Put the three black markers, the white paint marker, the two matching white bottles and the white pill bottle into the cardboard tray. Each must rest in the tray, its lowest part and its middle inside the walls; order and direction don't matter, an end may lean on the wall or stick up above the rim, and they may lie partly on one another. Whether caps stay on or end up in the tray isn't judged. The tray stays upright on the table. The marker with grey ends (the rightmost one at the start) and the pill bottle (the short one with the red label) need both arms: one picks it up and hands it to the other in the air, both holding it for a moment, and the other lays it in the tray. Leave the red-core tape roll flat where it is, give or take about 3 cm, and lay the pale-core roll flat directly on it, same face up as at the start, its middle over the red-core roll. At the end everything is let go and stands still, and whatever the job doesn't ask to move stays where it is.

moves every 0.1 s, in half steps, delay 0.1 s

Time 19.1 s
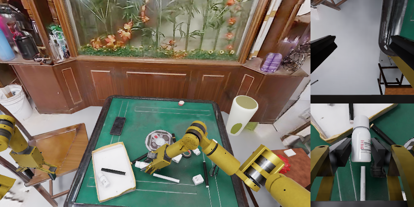C542 R488718369454586523524487596035e592660324 L376711348497600499600503494091e340664325

R361528463504490500490
R388548468502492500490
R414562472500494500490
R449556481
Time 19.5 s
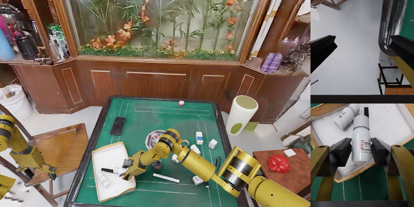C542 R462725365453585523518484597035e571657318 L376711348497600499600503494091e340664325

R479550487
R491534493
R498522496
R498510498500500500514
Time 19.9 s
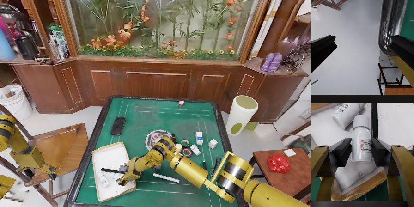C542 R458735363453585523518484597035e565659315 L376711348497600499600503494091e340664325

R500502498500500500514
R500500498500500500512
hold
hold
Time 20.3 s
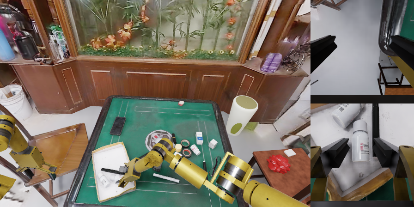C542 R458736363453585523518484597046e565659314 L376711348497600499600503494091e340664325

hold
R508480499 L519502509500502500500
R520462499 L537504516502506498500
R550442505500508500500 L574506531504512496500e524480528
R579432509498518500500 L601508543506518496500e541474541
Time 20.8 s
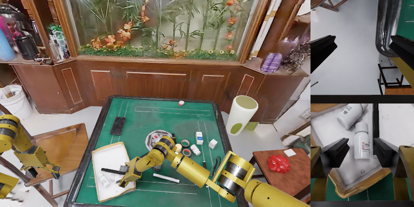C542 R461731361453586522519485597046e569659316 L382712351498600500600502491091e344664327

R599438517498528500486 L608508549510524497464
R618450522496534498486 L618510550510528495464
R620458524494536498491 L622510548510530493475
R624470528492542499500 L620510548510530493494e564492528
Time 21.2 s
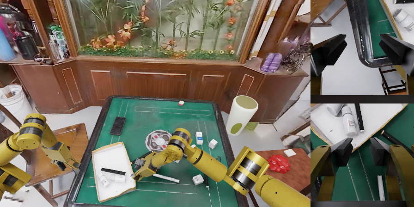C542 R483719363460587528540489591032e583660322 L406714362503600507596499473057e355661335

R620476526492544499500 L615510546510532493500e560490522
R620480524492544499500 L616510548511532491500
R618486524492546499500 L615512546511532491500
R620490524492548499500 L615512544512532493500
